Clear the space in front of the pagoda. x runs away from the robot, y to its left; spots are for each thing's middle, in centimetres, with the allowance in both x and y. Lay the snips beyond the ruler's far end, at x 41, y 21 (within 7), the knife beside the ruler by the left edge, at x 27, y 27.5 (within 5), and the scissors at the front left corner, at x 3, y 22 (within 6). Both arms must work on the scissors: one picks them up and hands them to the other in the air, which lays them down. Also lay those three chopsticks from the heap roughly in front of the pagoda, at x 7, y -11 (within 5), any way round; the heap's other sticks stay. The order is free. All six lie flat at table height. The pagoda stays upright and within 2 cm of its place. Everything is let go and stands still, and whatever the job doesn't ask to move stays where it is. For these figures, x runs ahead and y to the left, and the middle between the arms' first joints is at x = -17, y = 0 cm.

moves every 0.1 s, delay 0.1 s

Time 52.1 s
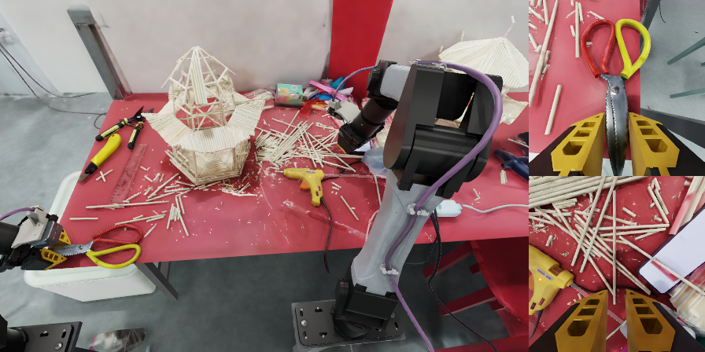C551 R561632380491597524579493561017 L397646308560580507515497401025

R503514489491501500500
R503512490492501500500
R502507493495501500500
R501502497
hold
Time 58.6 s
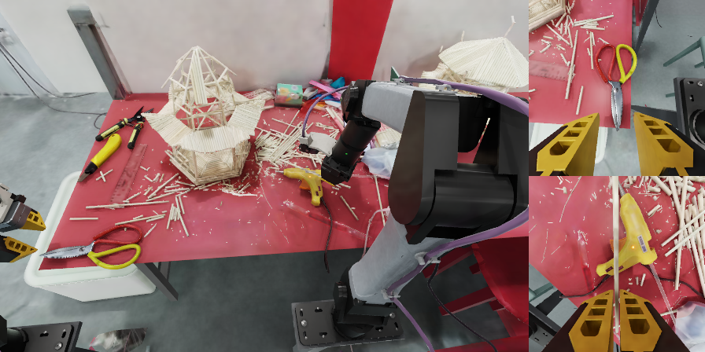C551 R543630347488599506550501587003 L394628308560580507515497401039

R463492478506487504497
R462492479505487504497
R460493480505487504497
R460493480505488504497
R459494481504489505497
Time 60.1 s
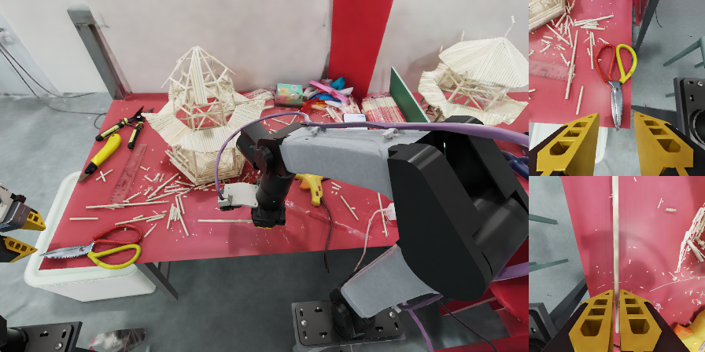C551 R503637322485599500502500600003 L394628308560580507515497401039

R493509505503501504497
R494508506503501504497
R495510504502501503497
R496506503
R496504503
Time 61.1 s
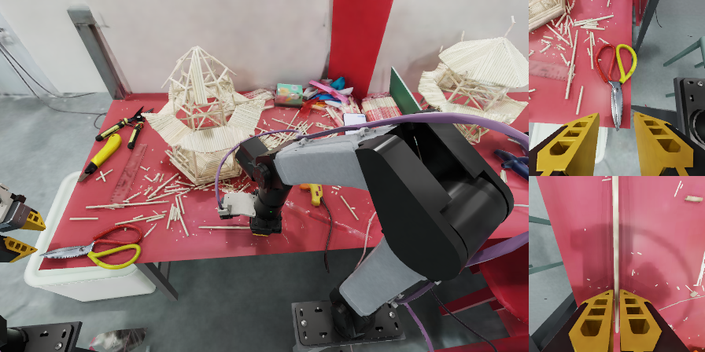C551 R502646323484599501503499600003 L394628308560580507515497401039

R497499502
R497498502
R497498501
R497498501
R498498501
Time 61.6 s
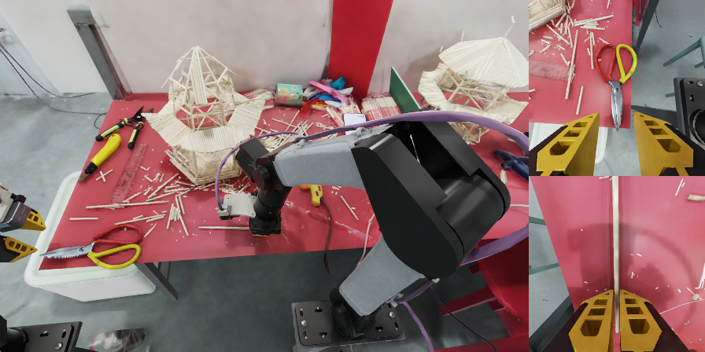C551 R502647323483599502503498600003 L394628308560580507515497401039

R498498500
R498498500
R498498500
R499498500
R499498500
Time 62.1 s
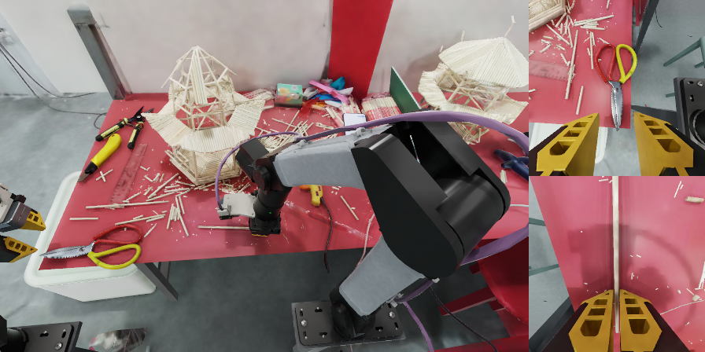C551 R502647323483598502503499600003 L394628308560580507515497401039

R499498500
R499498500
hold
hold
hold
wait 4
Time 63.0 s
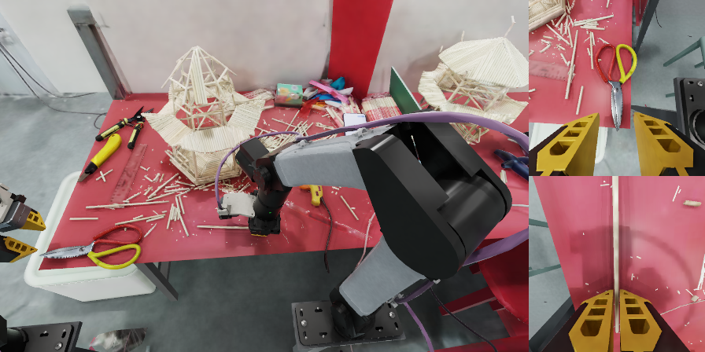C551 R501646323482598502503499600003 L394628308560580507515497401039

hold
hold
R500500500500500499516
R500500500500500499516
R501500501501500500512
hold
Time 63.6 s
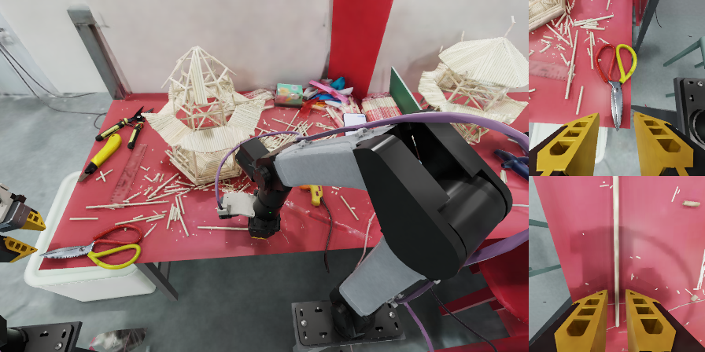C551 R501646323482598502504499600018 L394628308560580507515497401039

hold
hold
R501489500
R501477500
R503463502
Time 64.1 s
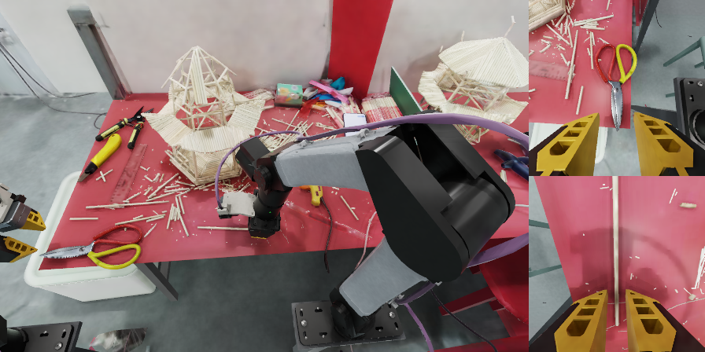C551 R501645323481598503504498600018 L394628308560580507515497401039

R505454503
R516458506499504498500
R530467507497510497500
R542482508496514497500
R545489509496516497500
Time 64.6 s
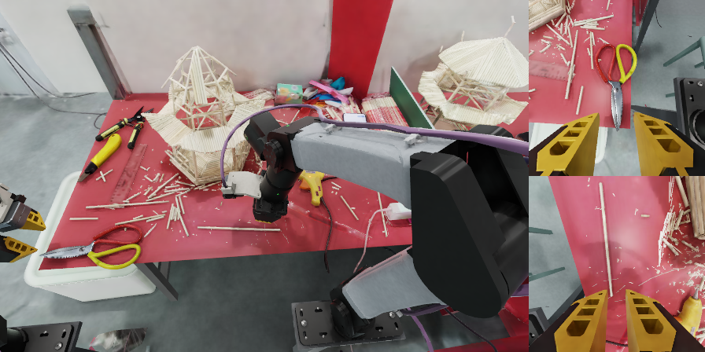C551 R505632327480598507512495599018 L394628308560580507515497401039

R543493513497517498500
R540495516498517498500
R538497520498516499505
R535497524499516499505
R531497531499517499500
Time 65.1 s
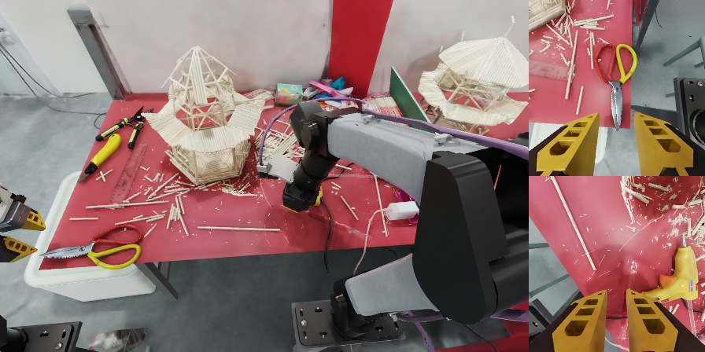C551 R522630334483598511539497592021 L394628308560580507515497401039

R527499536498517499500
R524501541498518499500
R522502543499520499500
R518503546500521499500
R516503549500522499500
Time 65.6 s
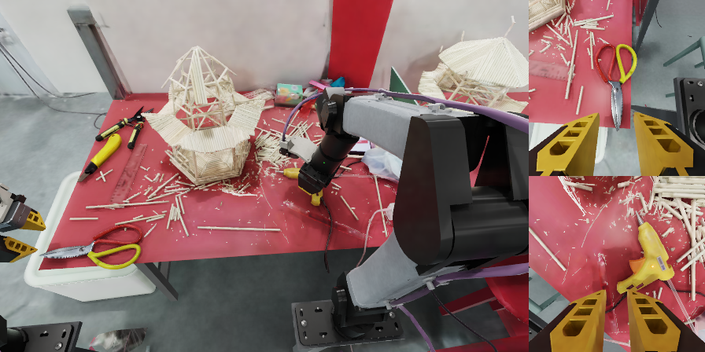C551 R532630346485598512559499580022 L394628308560580507515497401039

R514504553501522499505
R513505554501523498505
R512505553501524498500
R512506553500524498500
R513507553500525498500
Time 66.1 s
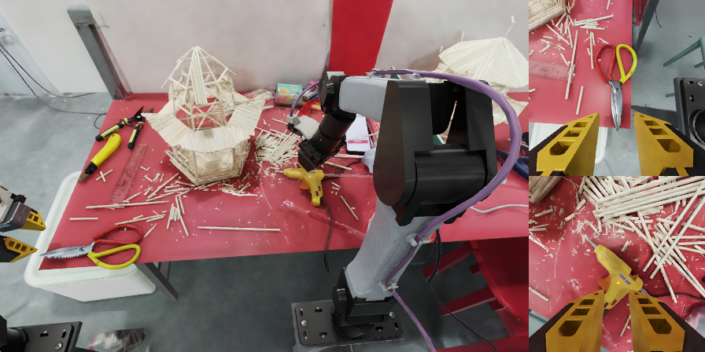C551 R534631364488598515578500563026 L394628308560580507515497401039

R514507551500525497500
R512507535499519497500
R511507530499517497500
R511508527498516497500
R511509529498515497500
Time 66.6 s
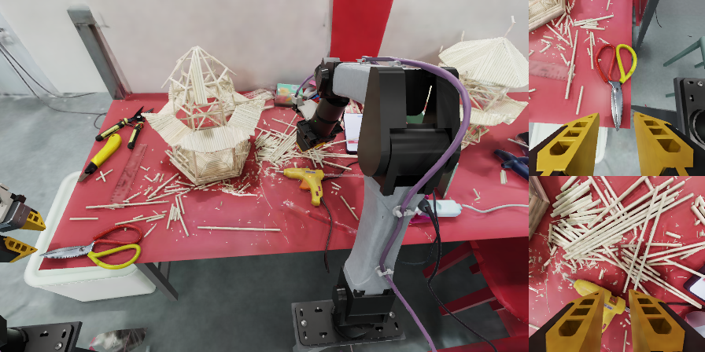C551 R535632380491598520590500543026 L394628308560580507515497401039

R511510523497513497500
R511510516496511497500
R511510513496510497500
R511510512497509497500
R511510511497508496500
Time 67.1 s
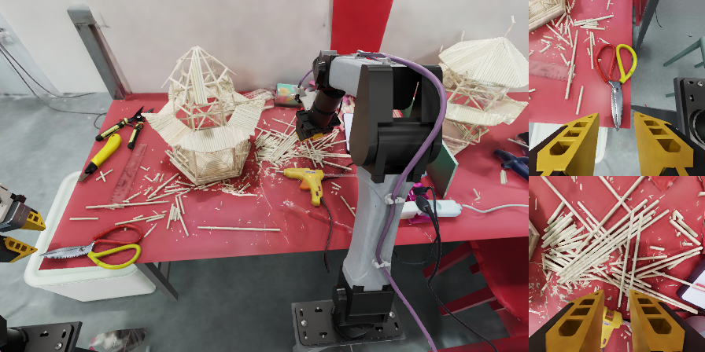C551 R535632389493597522595500532026 L394628308560580507515497401039

R511511511496507496500
R510510512496507496500
R510511511497507497500
R510511507496506497500
R509511504496504497500
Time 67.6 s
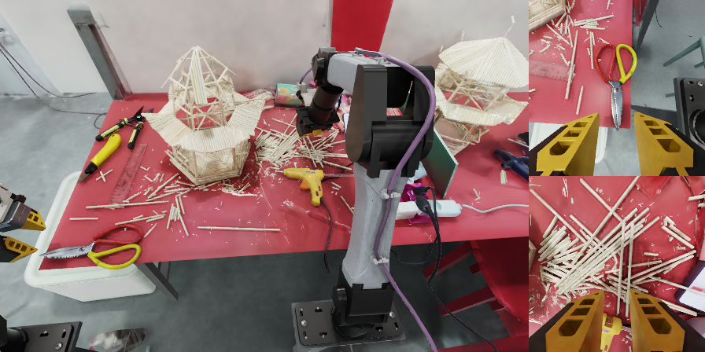C551 R536632392494597522597500526026 L394628308560580507515497401039

R509510503497503496500
R509510502497503496500
R509510502497502496500
R509510502497502496500
R508509502497502497500
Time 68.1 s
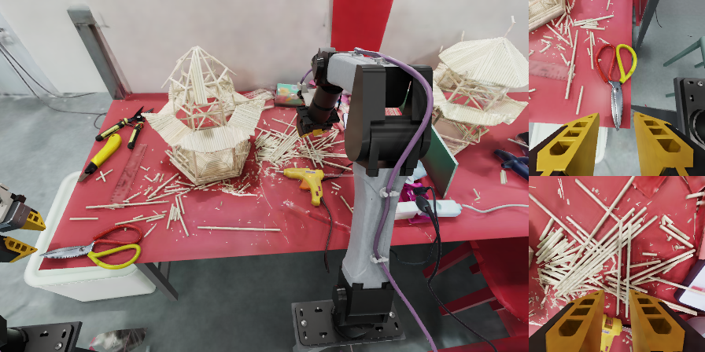C551 R536633393495598521597499524026 L394628308560580507515497401039

R506506501498501498500
R503501500
hold
hold
hold
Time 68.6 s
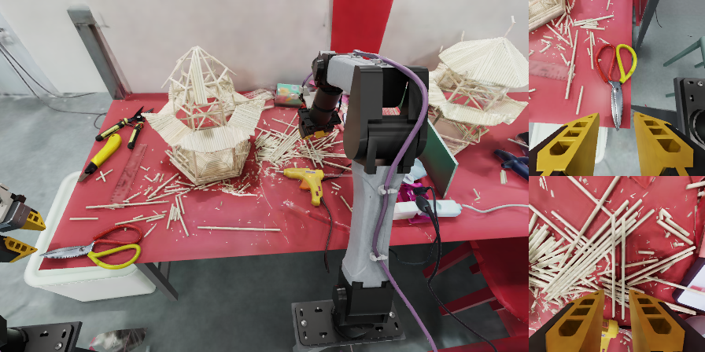C551 R538635393498598519597498522026 L394628308560580507515497401039

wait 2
R497503508501500500505
R496508515501500500505
R494513521
R495517519
R496514512
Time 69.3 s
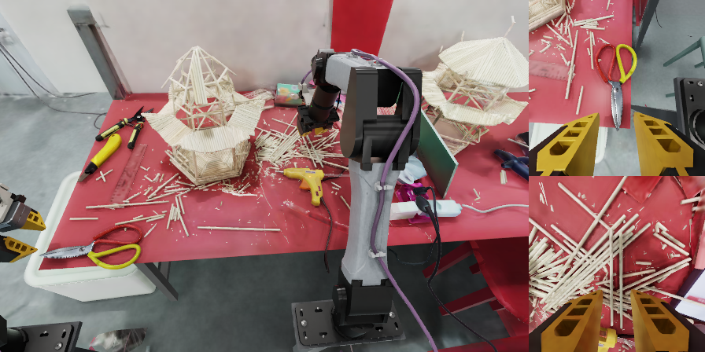C551 R538637399498598521597497522030 L394628308560580507515497401039

R496513506
R496511503
R496512503
R496511503
R496511503
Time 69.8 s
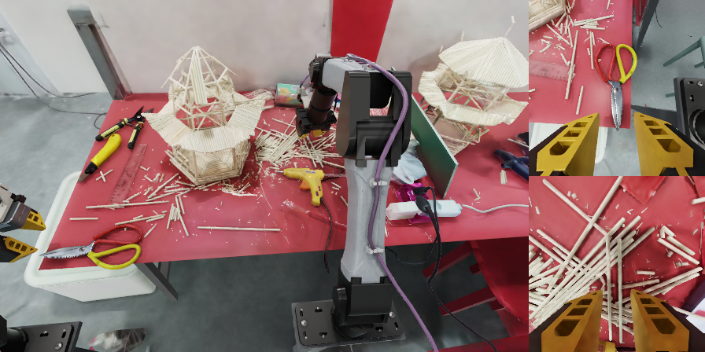C551 R538641400498598518598498522030 L394628308560580507515497401039

R496511503
R496512503
R496514504
R496514502
R496514501
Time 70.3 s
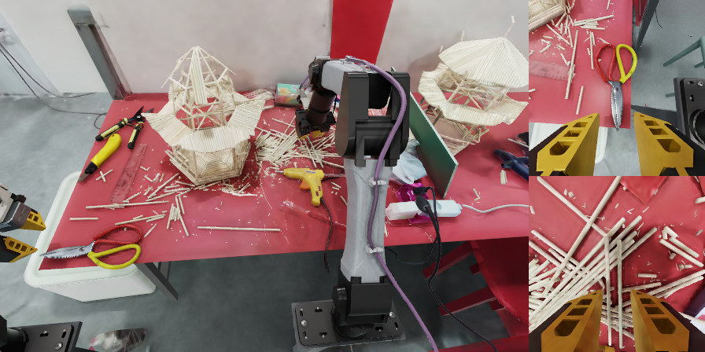C551 R538642401498598519598498522030 L394628308560580507515497401039

R496513499
R496512498
R496512498
R496512498
R496511498
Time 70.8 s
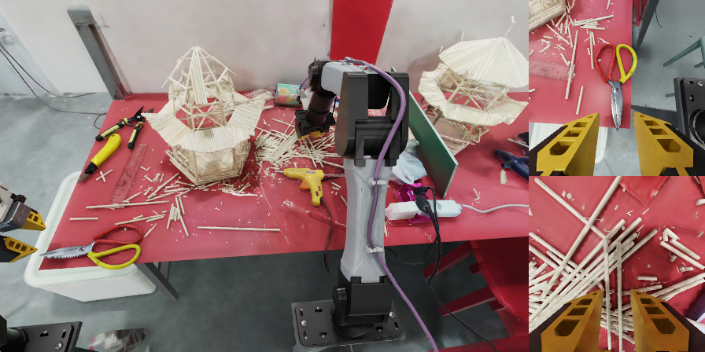C551 R538643401498598520598497521031 L394628308560580507515497401039

R496507499
R496503500
R498500501
R499499500
hold
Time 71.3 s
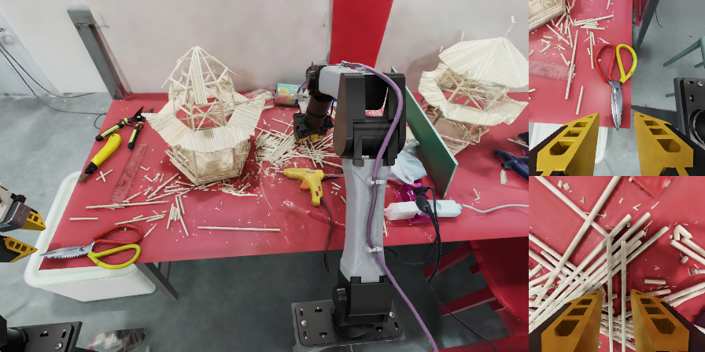C551 R537646401498598519598497522031 L394628308560580507515497401039

hold
hold
R501499499500500500469
R501499499500500500469
R500499500500500500488
R500499500500500501492
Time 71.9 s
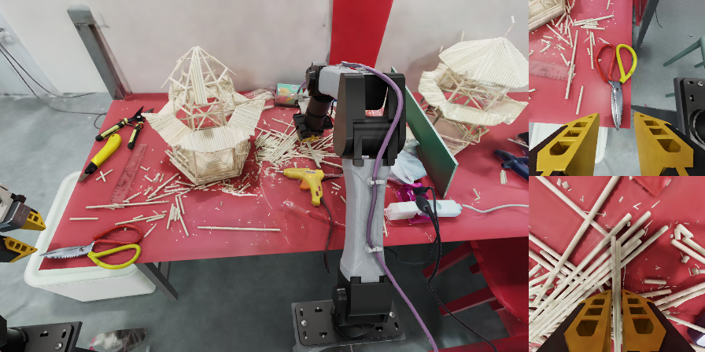C551 R537646401498598519598497522008 L394628308560580507515497401039

R500499500500500500492
R500499500500500500492
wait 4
R500487500500495500493
R500476500500491500493
R500461500500486500493
R500449502501482501493
R500445497501480501493
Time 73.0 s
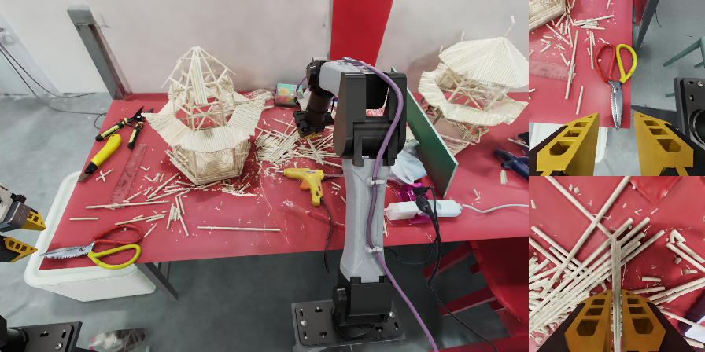C551 R537639402498598520595496530008 L394628308560580507515497401039

R498447489499478501493
R498457473498478502493
R498461463498478502493
R499468454499478503493
R498472452501478503493
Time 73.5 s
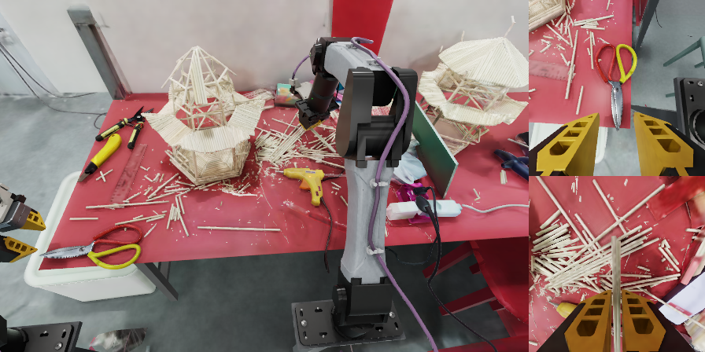C551 R537630396496599516586496550008 L394628308560580507515497401039

R498478453503478504493
R497483458505478504493
R497484463506479504493
R496484466507479505493
R496485466507479505493
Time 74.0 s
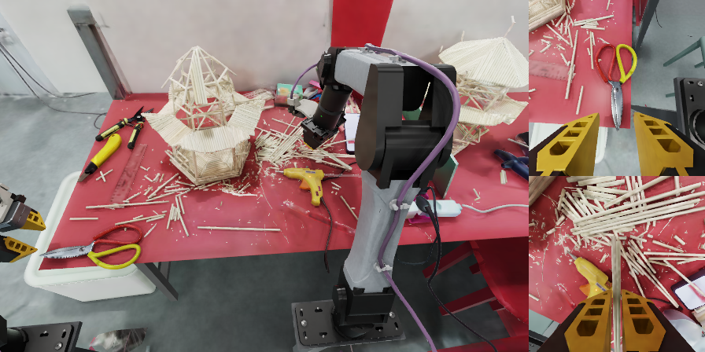C551 R537628372492599508570500571008 L394628308560580507515497401039

R496486465507478505493
R496486464507478505493
R495487463506478505493
R495488463506478505493
R494489462505479505493
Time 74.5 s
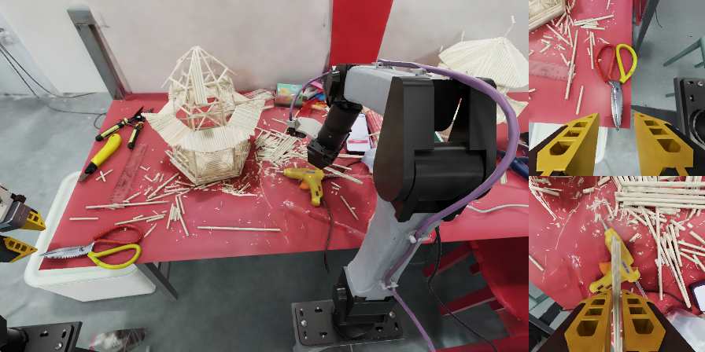C551 R537628357489599507553500585008 L394628308560580507515497401039

R492490461505479505493
R489491461505479505493
R482493461504478505493
R477494463504478505493
R467496467503480505493
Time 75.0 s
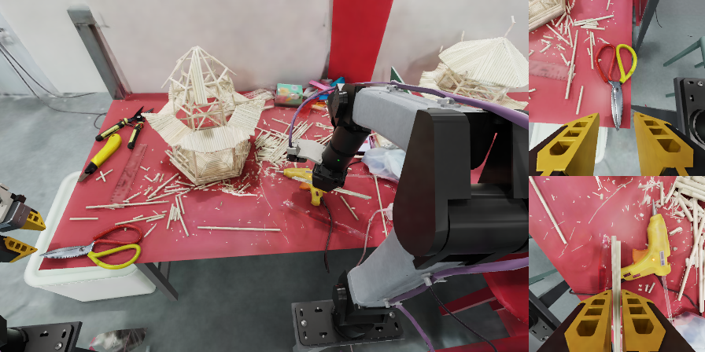C551 R536628341487599505533499594008 L394628308560580507515497401039

R462496470502483505493
R457497478502487505493
R455497484502491506493
R453498491502494506493
R453498495502496506493
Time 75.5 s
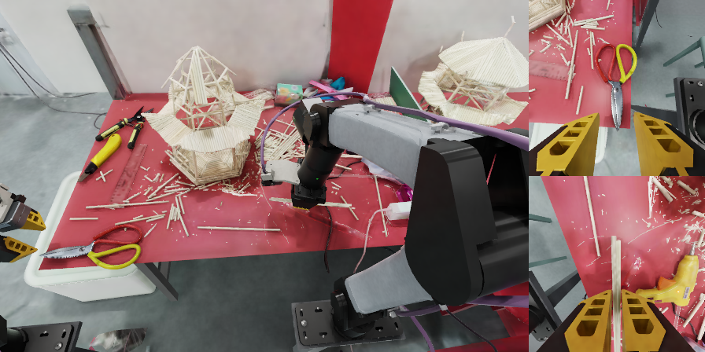C551 R523629331486599503511499599008 L394628308560580507515497401039

R452498499502496505493
R452500502500497505493
R451500506500497504493
R449496511502497505493
R451496511503497505493
